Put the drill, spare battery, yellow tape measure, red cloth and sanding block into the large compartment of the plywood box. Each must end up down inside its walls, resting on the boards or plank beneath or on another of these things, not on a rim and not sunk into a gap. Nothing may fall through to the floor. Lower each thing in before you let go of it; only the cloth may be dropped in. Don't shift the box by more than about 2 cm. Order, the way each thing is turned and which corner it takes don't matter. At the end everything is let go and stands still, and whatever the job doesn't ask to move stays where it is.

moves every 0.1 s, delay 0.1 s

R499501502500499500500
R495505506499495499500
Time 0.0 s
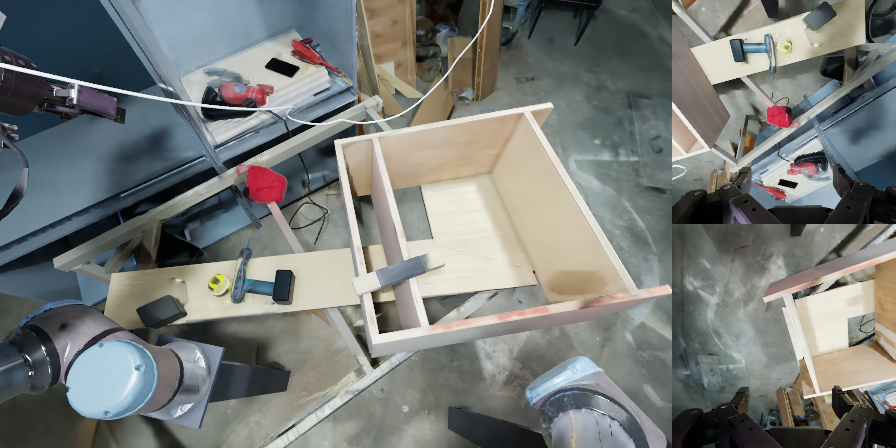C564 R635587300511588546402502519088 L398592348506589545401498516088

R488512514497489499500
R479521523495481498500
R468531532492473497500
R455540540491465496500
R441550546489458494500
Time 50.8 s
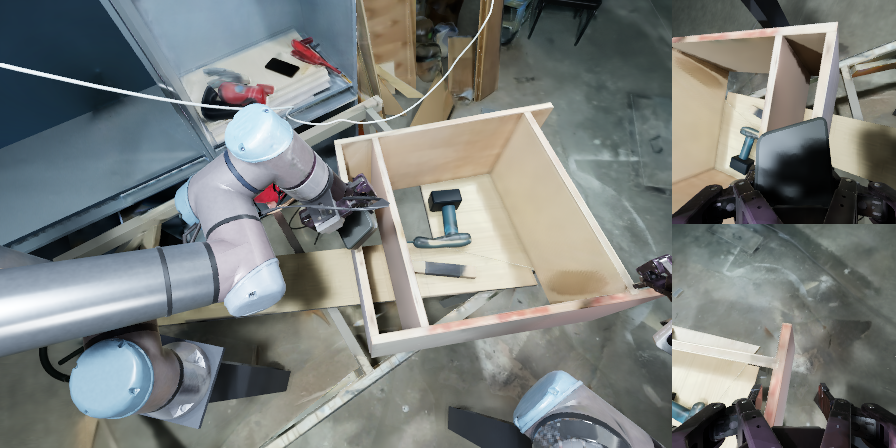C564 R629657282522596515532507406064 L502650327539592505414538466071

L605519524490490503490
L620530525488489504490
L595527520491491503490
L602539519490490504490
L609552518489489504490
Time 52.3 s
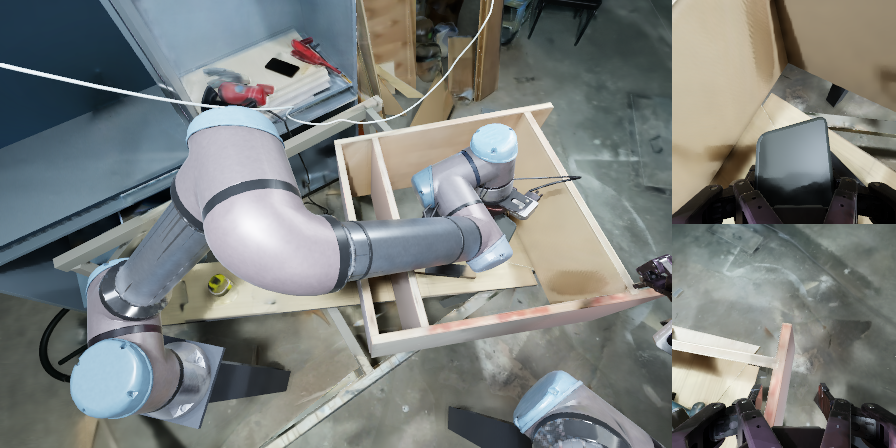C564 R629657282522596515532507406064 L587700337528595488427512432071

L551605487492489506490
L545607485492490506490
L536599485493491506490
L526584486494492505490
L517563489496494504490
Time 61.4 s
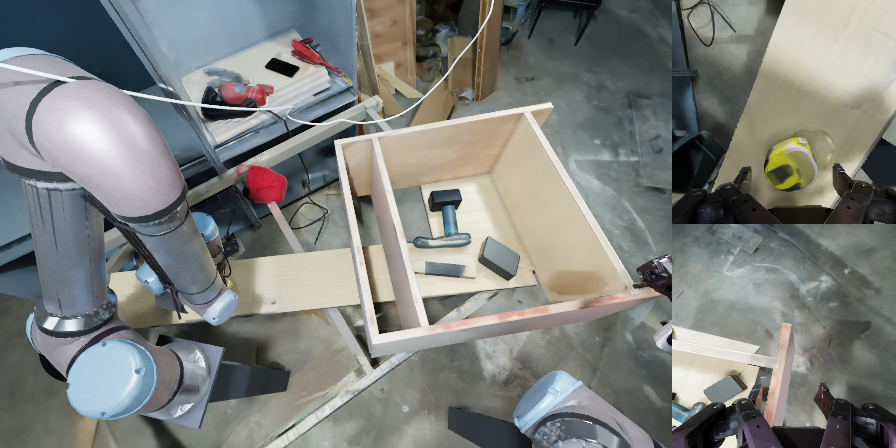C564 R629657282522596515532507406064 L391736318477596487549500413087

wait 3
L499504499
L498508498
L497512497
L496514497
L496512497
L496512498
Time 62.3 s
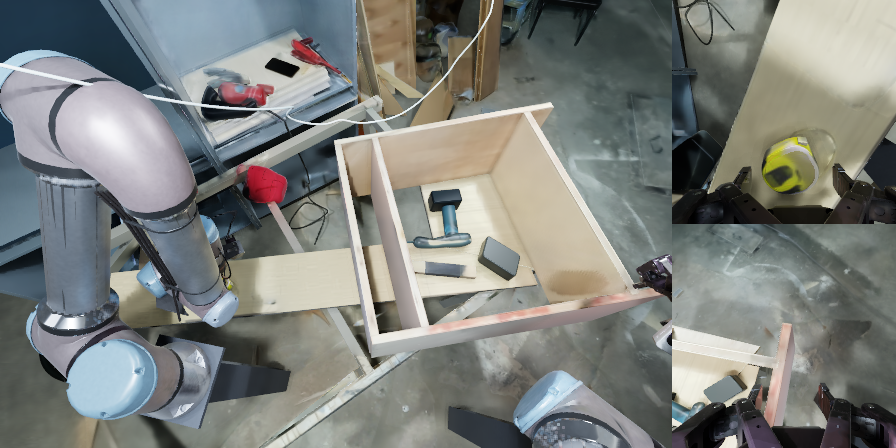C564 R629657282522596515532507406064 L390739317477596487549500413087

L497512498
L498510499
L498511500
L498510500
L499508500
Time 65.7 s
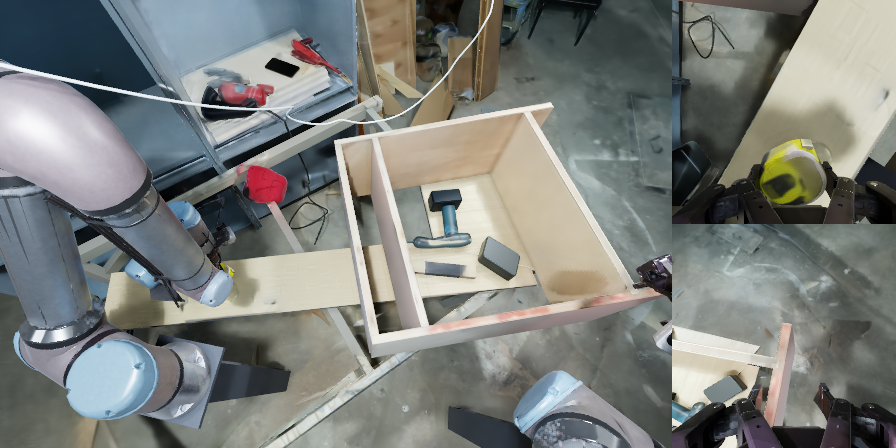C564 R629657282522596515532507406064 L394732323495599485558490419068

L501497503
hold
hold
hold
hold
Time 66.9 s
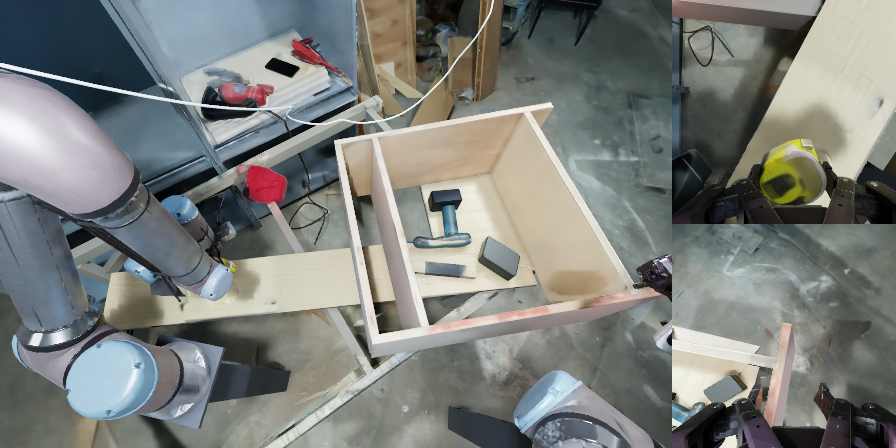C564 R629657282522596515532507406064 L397731327497599486552490415068

L577462565507543495490
L596449570509551495490
L579456555507542496490
L591445552508546496490
L603432547509550496490
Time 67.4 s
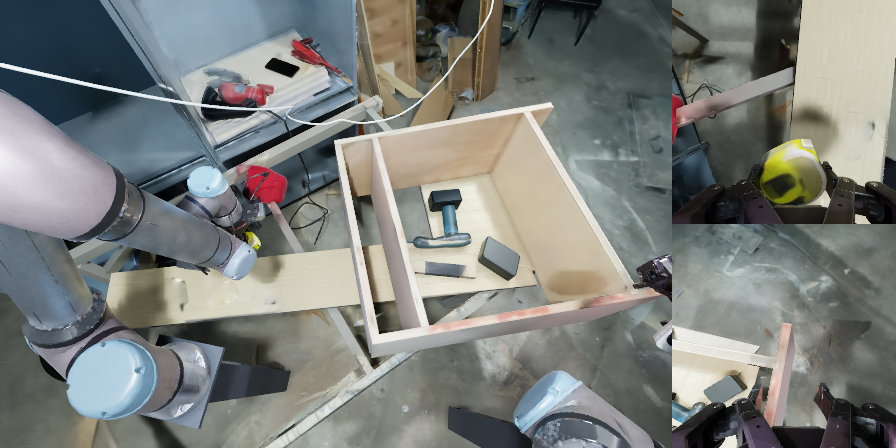C564 R629657282522596515532507406064 L421719346497600495510496401068

L584443535507541497490
L597428532508546497490
L606415524509550497490
L586430516507540497490
L594417509508545497490
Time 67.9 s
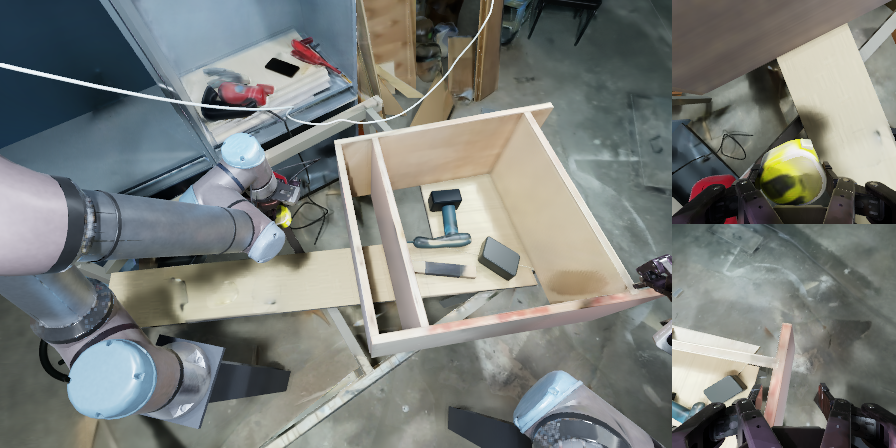C564 R629657282522596515532507406064 L450698356501600504462504408068

L595408500509546497490
L575425497507537498490
L576418490508539498490
L572417485508538498490
L568416480508537498490
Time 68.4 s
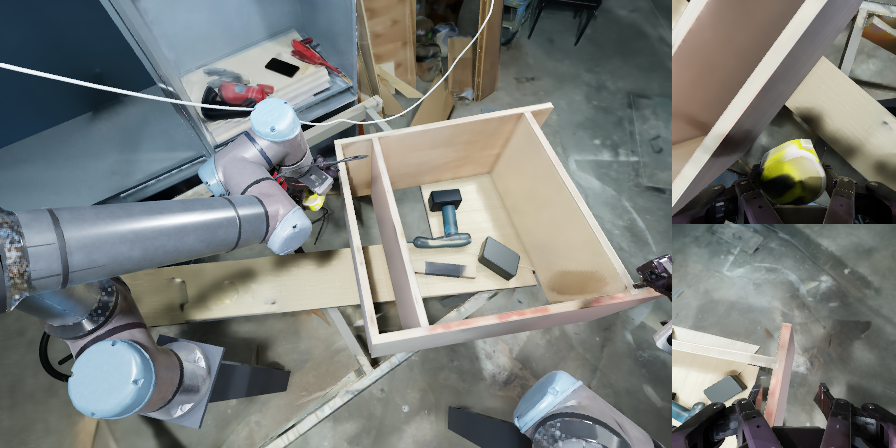C564 R629657282522596515532507406064 L474675356507599510428512432068

L559423479507534498490
L544439482506526499490
L529459487504517499490
L516476492502510500490
L509487496501505500490
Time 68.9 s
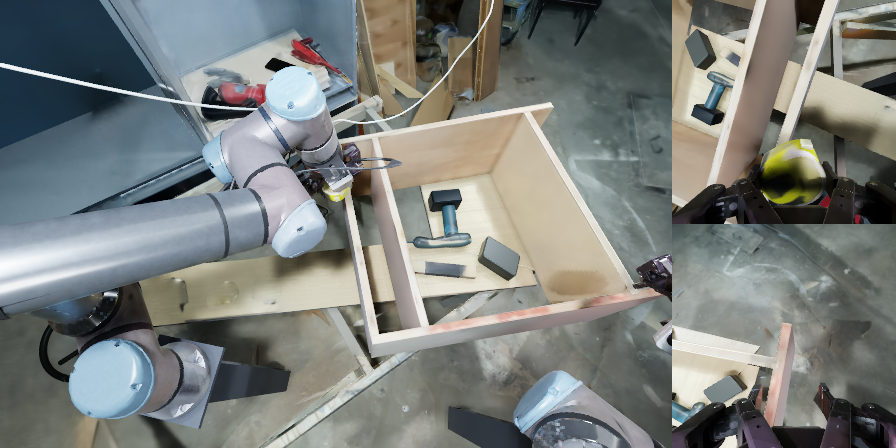C564 R629657282522596515532507406064 L489656350511598514412517456068

L504493498
L502496499
L501498500
hold
hold
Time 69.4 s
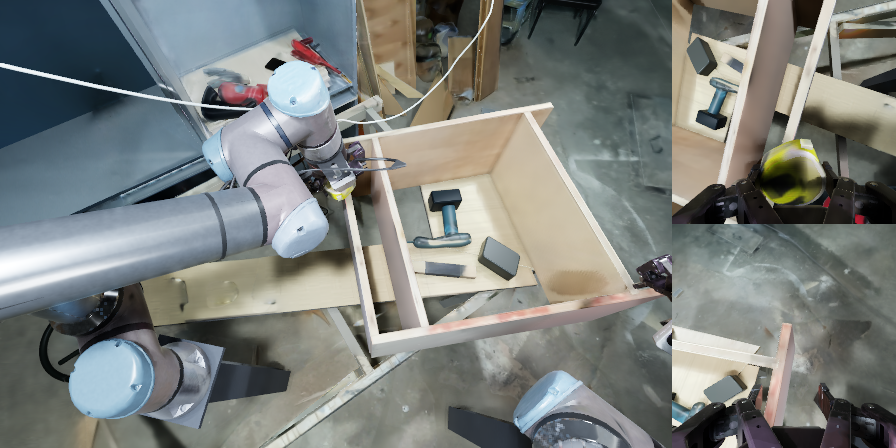C564 R629657282522596515532507406064 L490654350512598514411517458068

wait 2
L504501501500501500490
L514502506501503500490
L530504512502507501490
L551509519502511501490
L572515526503516502490
L592523531504520503490
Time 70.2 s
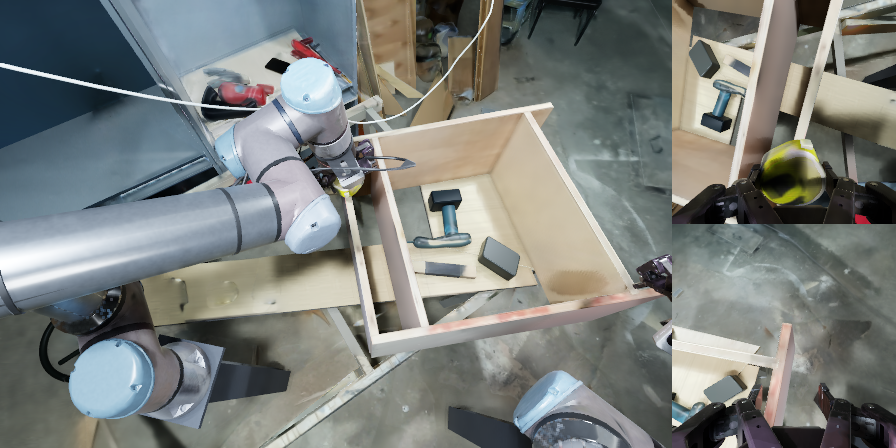C564 R629657282522596515532507406064 L498655353512598515408517464068

L610534535505525503490
L624546536506528504490
L599540527504523503490
L605551525505524503490
L611564522505526504490
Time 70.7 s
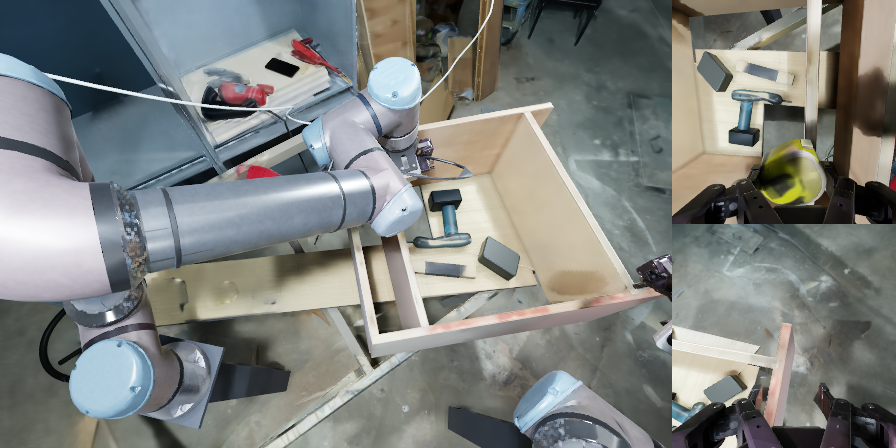C564 R629657282522596515532507406064 L530665363513598516402515489068

L588554517504521503490
L598569515505524504490
L602583511505526504490
L582569507504521503490
L587583503505524504490
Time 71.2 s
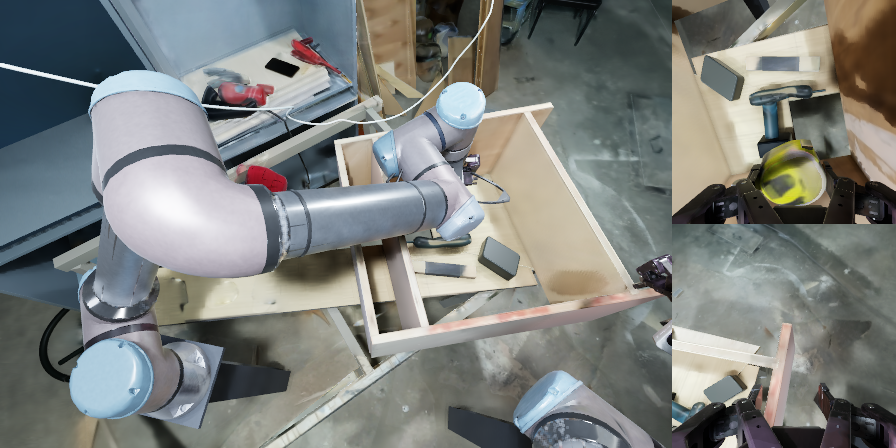C564 R629657282522596515532507406064 L560685367514597518402511514068

L587594499505526504490
L568578498504521503490
L568589494505522504490
L564595490505523504490
L562602487505524504490
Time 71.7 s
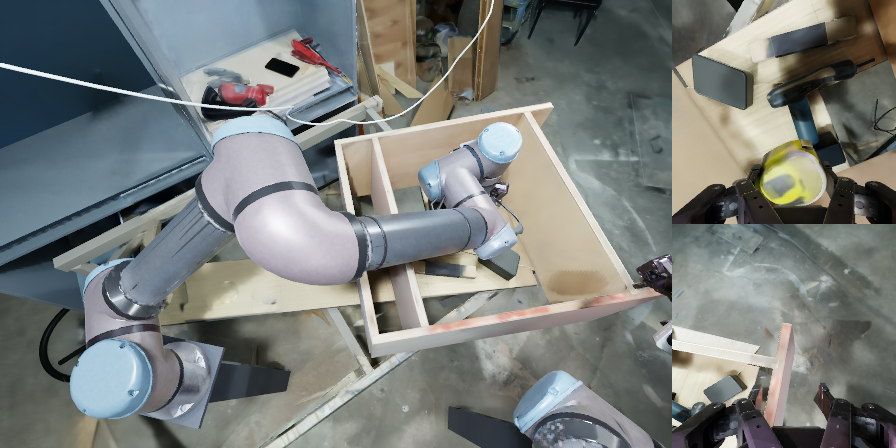C564 R629657282522596515532507406064 L583709367515597520407507537068

L557603484505524504490
L548595483505521503490
L536581484504518503490
L525561487503513502490
L515541491502508502490
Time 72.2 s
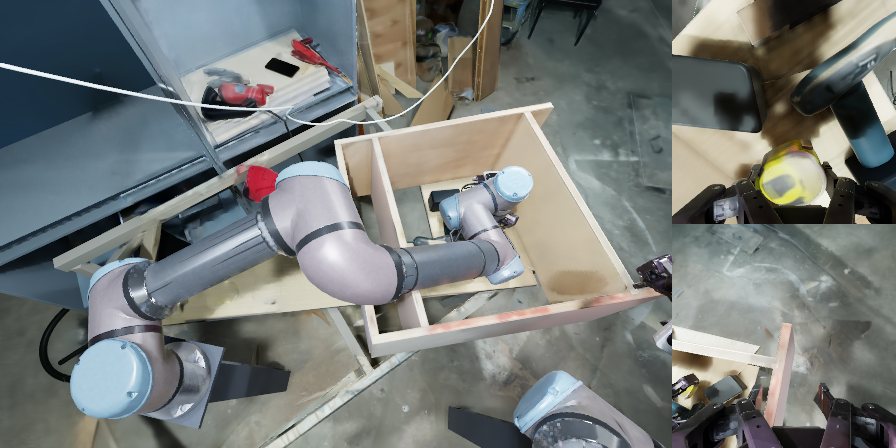C564 R629657282522596515532507406064 L598736362516596521418501557068

L508525495501505501490
L503514497
L501508499
L500505499
L500503499
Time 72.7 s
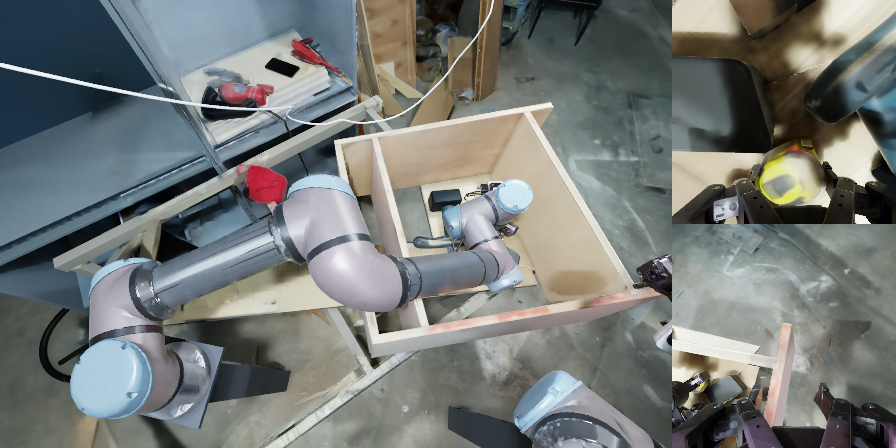C564 R629657282522596515532507406064 L600741361516596521420500560068

L499503499
L499502500
hold
hold
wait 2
L499500500500500500520
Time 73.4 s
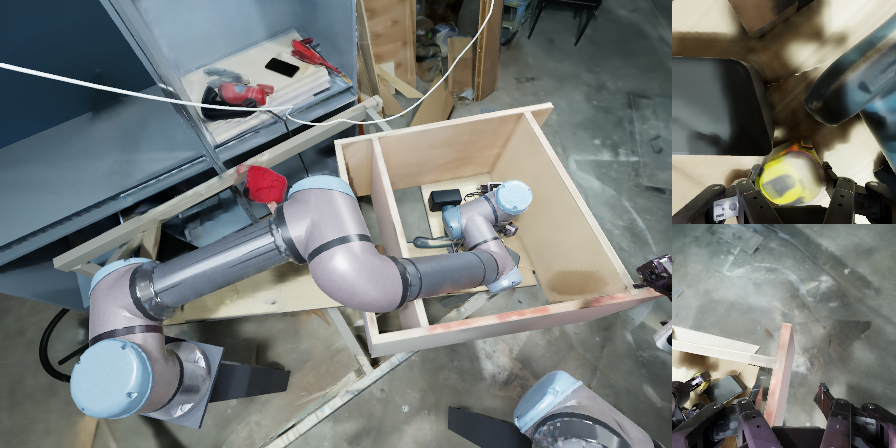C564 R629657282522596515532507406064 L600742361516596521421500561068

L499499500500500500520
L500498500500500500520
L500498500500500500520
L501497500500500500520
L501497500500500500508
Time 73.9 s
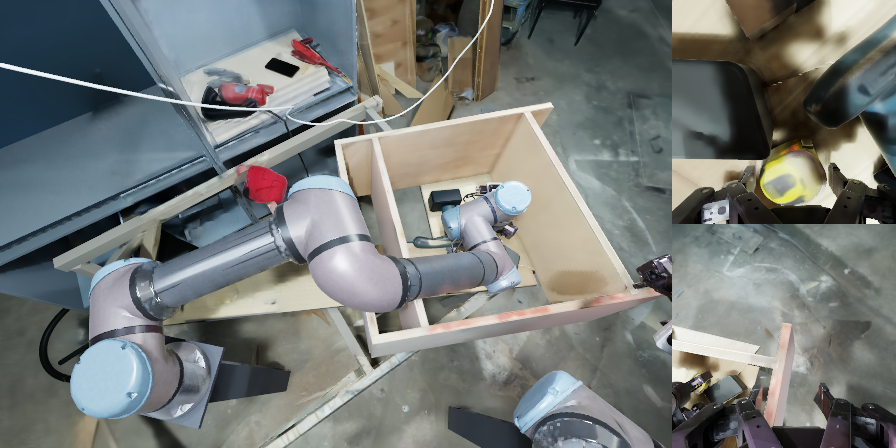C564 R629657282522596515532507406064 L600742361516596521421500561088

L501498500
hold
hold
hold
hold
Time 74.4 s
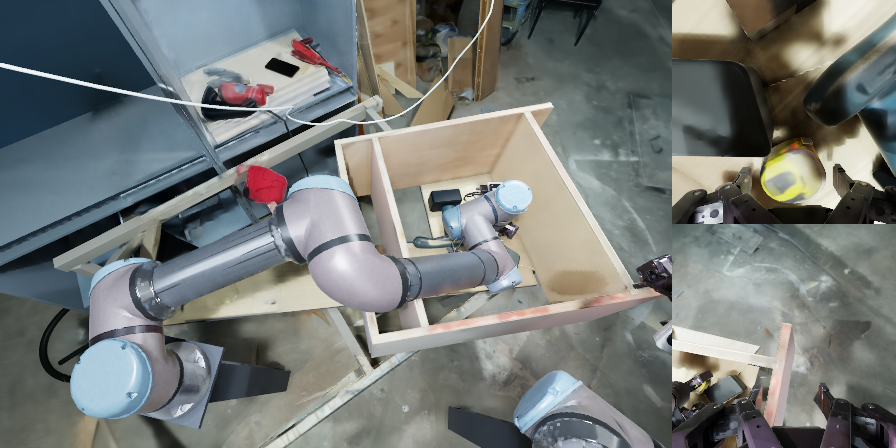C564 R629657282522596515532507406064 L600742361516596521421500561088

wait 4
L499499500
L496491501
L493479503500499499500
L488464505
L481448507501498498500
L473434508501498497500
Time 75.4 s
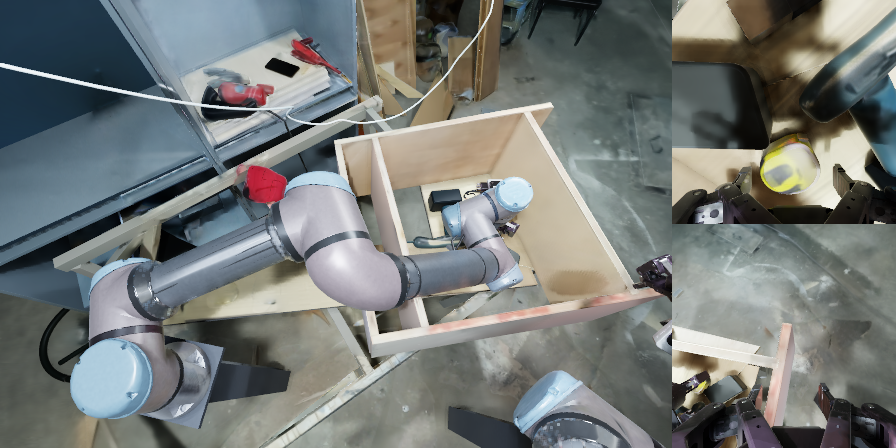C564 R629657282522596515532507406064 L599736361516596521420500560088

L464421508502498496500
L454410508502497496500
L442402506502497496500
L430397503502497495500
L417395499502497495500
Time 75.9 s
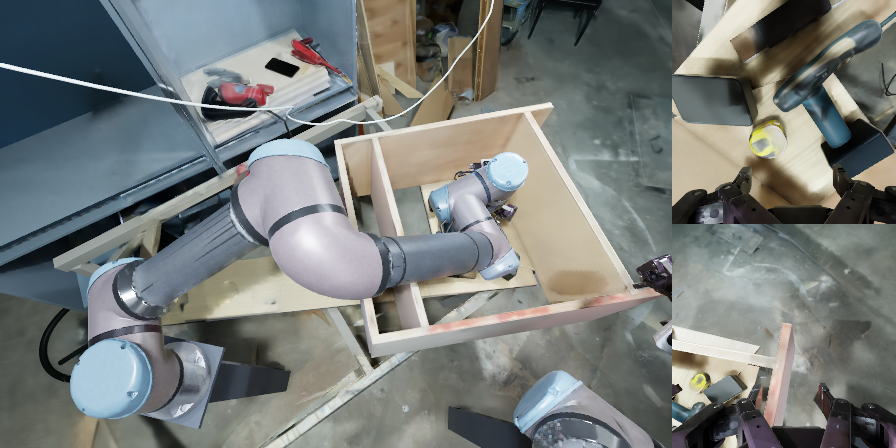C564 R629657282522596515532507406064 L586711364520595523419503558088

L433420498502498496500
L423421494502498496500
L413423490502497496500
L397420485502497495500
L415437487501497496500
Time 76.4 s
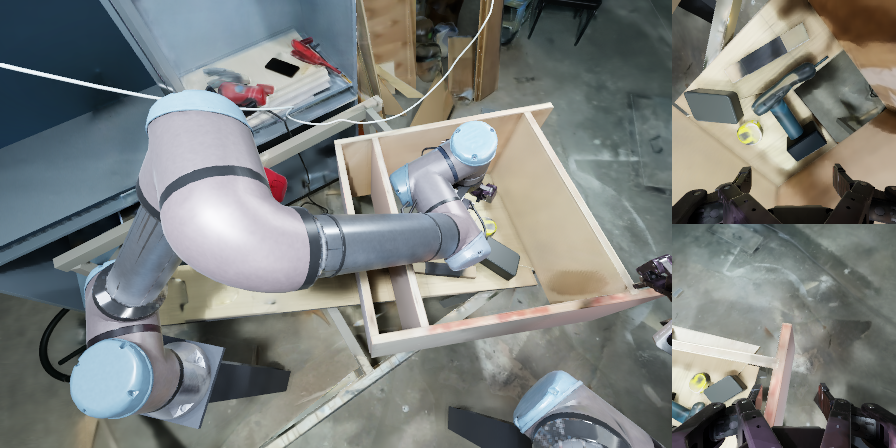C564 R629657282522596515532507406064 L563685362523594526417505556088

L405440483502497496500
L397445478502497496500
L384447473502497496500
L406460478502498496500
L400466474502498496500
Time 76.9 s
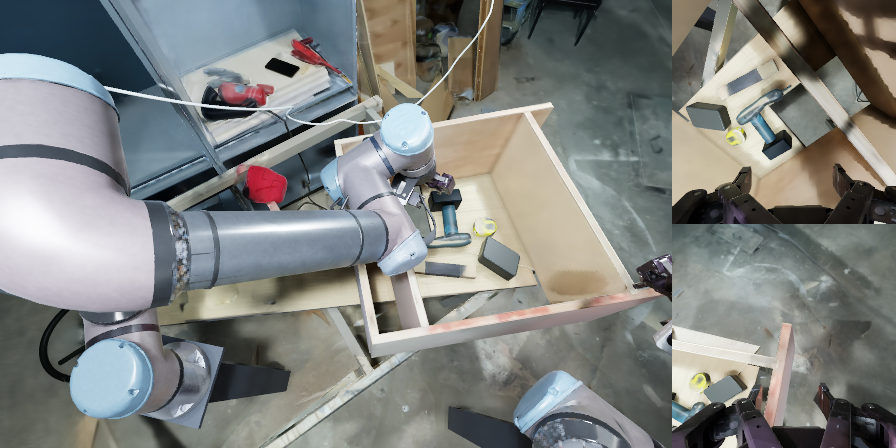C564 R629657282522596515532507406064 L532666357527592528416508553088

L397473471502498496500
L389478467502497496500
L385485464502497496500
L388492464502497496500
L396498465502498496500
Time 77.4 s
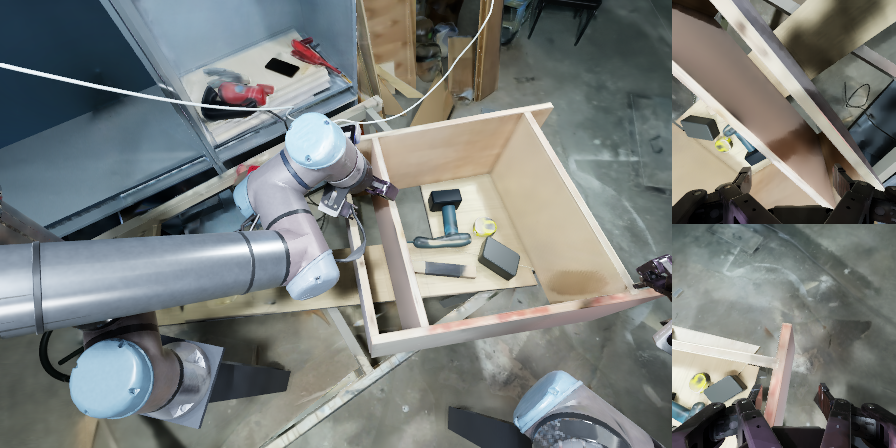C564 R629657282522596515532507406064 L501659348530590531415511551088

L407503468502498497500
L421506471501498497500
L437508477
L455507483
L471506489
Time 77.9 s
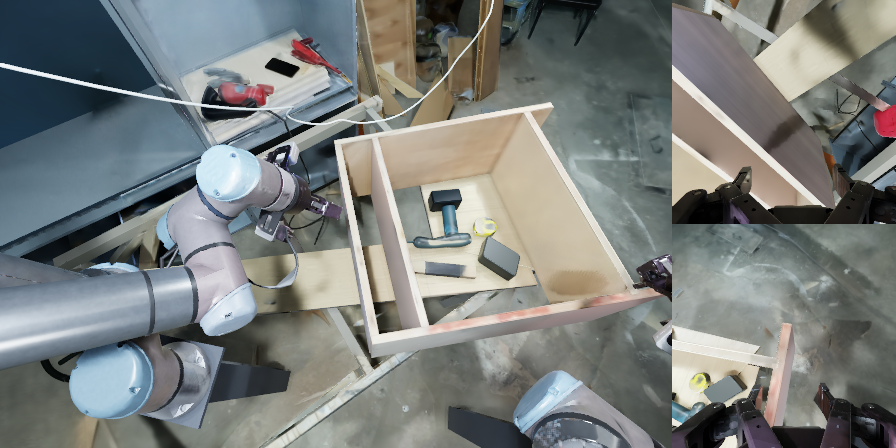C564 R629657282522596515532507406064 L476660339532589533414513550088

L483504493
L491502496
L495501498
L497501499
L498501500
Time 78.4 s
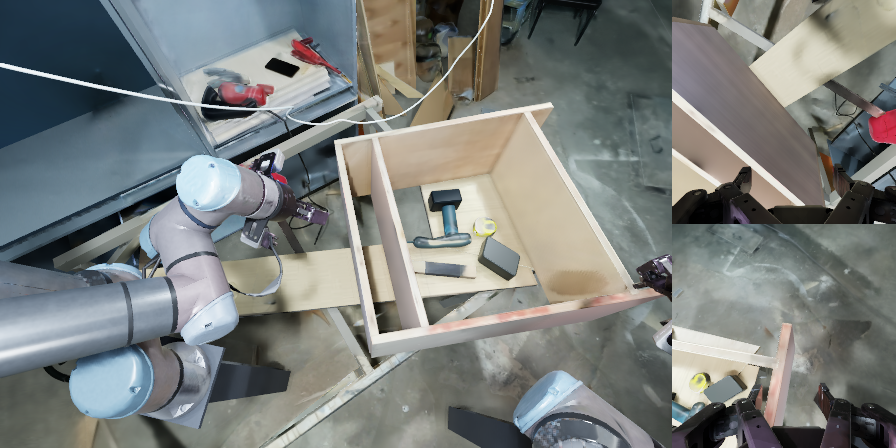C564 R629657282522596515532507406064 L473660338532589533414513550088

hold
hold
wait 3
L500501503500499500500
L499505514499496501500
L498511530496490503500
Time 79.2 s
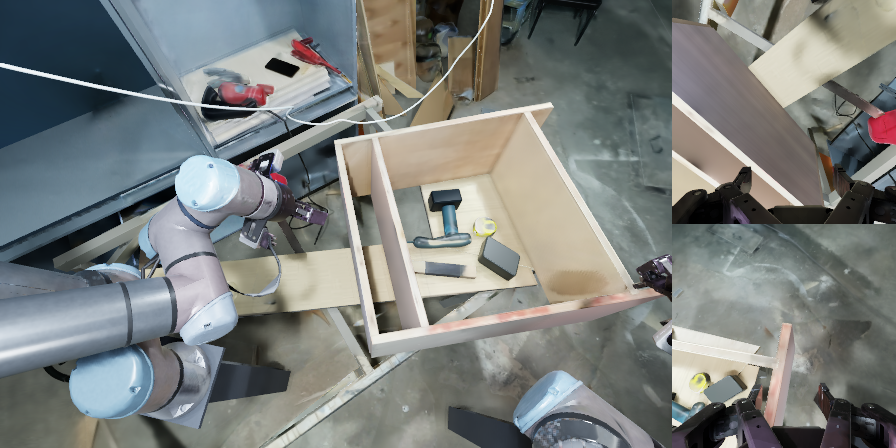C564 R629657282522596515532507406064 L472661338532589533414513549088

L495520550493484504500
L488532571490477506500
L478547590487472507500
L465563606485467507500
L469554586488473506500
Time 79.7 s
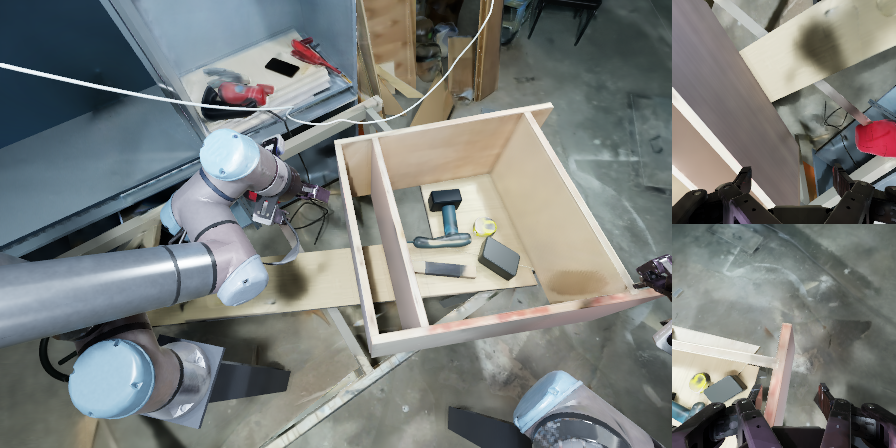C564 R629657282522596515532507406064 L469670357520593530405511529088

L455568593486470505500
L440582596485468505500
L448568576487474504500
L432583581486471503500
L418595578485469503500
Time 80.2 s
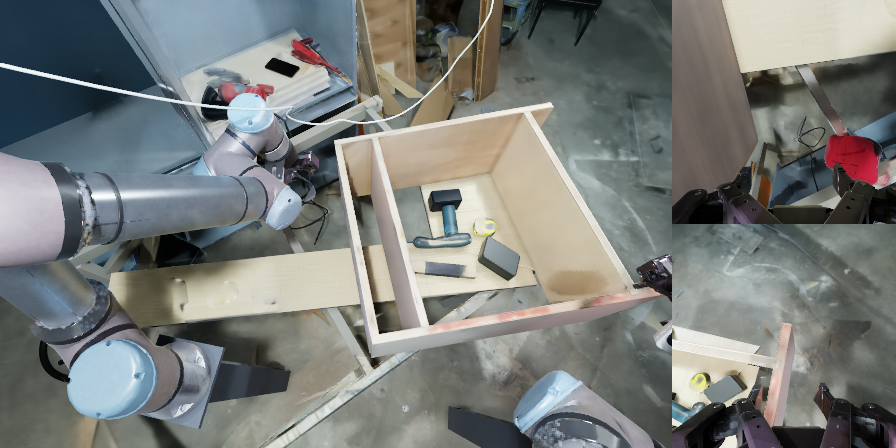C564 R629657282522596515532507406064 L455691384507598520400508498088

L432578561488475502500
L420588558487473502500
L414592550487473501500
L431573537490479501500
L429574531490480501500
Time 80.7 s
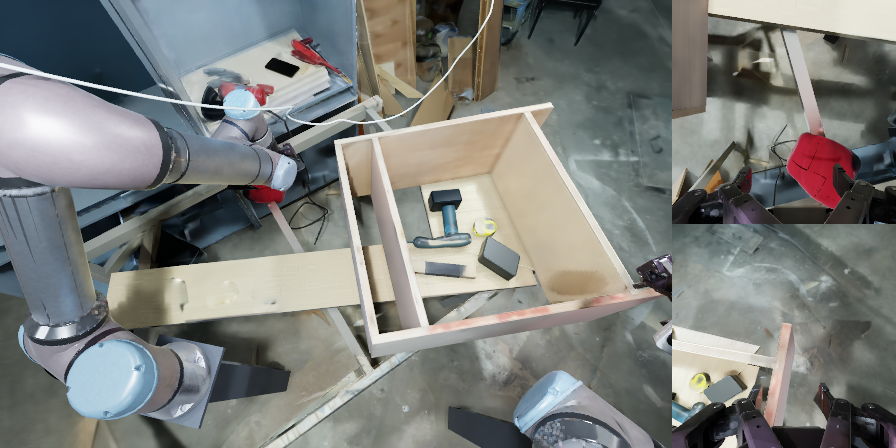C564 R629657282522596515532507406064 L431717403501600508405504469088

L436566523491482501500
L447555517493485500500
L462539511495490500500
L477524506497494500500
L488513503498497500500
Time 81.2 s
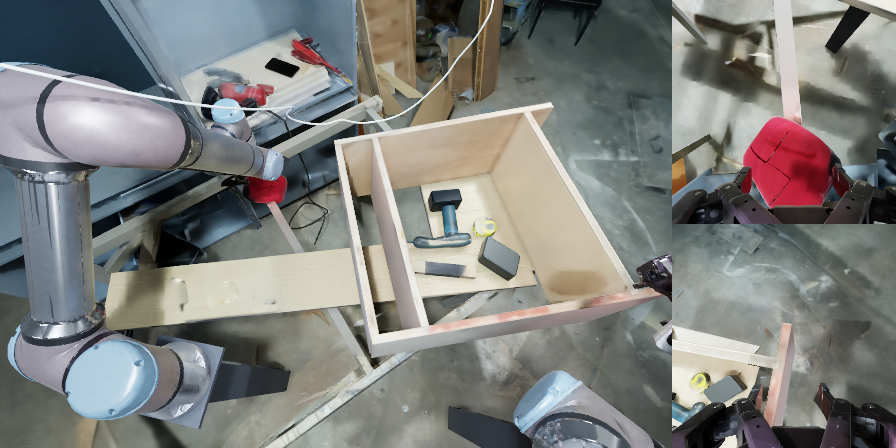C564 R629657282522596515532507406064 L415733409500600501411500455088

L494506502
L498503501
L499502501
hold
hold
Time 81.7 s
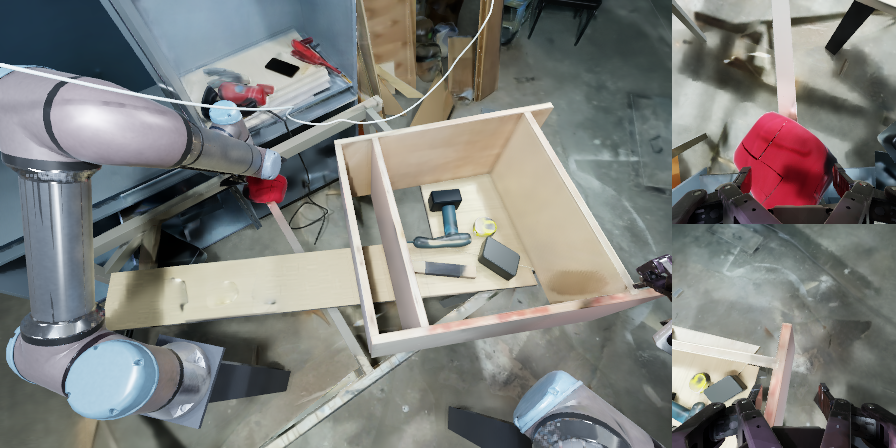C564 R629657282522596515532507406064 L414735409500600500411500454088

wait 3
L500504501
L500509502
L499514503
L499517504
L499518503
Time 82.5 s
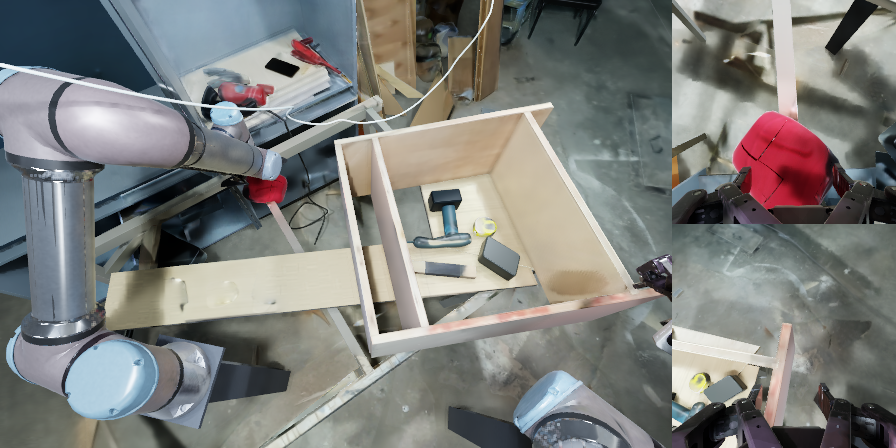C564 R629657282522596515532507406064 L414737410500600499411500454088

L499519502
L499519502
L499520501
L500520501
L500520501
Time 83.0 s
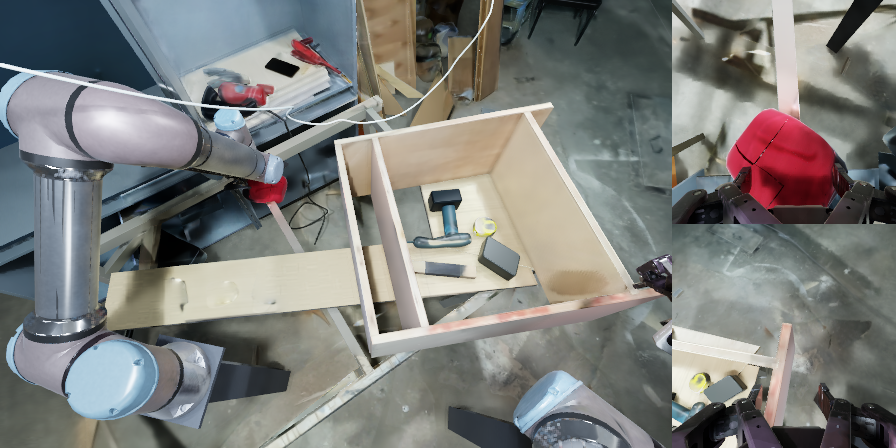C564 R629657282522596515532507406064 L414743410500600499411500454088

L500520501
L500519500
L500518500
L500516500
L500513500501499500460
